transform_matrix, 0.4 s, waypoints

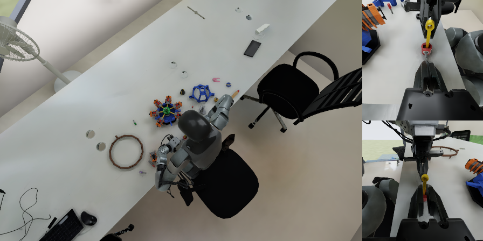R 103 -7 54, 12 95 -28, 99 -13 0, 5. L 109 49 29, -6 -81 -59, -100 7 0, 0. Camera -76 196 1235, 23 -20 -95, -68 -74 -1
right matrix: 0.036 0.992 0.125 0.103 0.278 -0.130 0.952 -0.007 0.960 0.001 -0.280 0.054; gripper: 0.005
left matrix: -0.042 -0.998 -0.056 0.109 -0.589 0.070 -0.805 0.049 0.807 -0.001 -0.591 0.029; gripper: 0.000

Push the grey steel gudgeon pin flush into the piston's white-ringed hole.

right matrix: 0.037 0.992 0.124 0.103 0.278 -0.129 0.952 -0.007 0.960 0.000 -0.281 0.054; gripper: 0.000
left matrix: -0.041 -0.998 -0.053 0.108 -0.590 0.067 -0.805 0.042 0.806 -0.002 -0.592 0.023
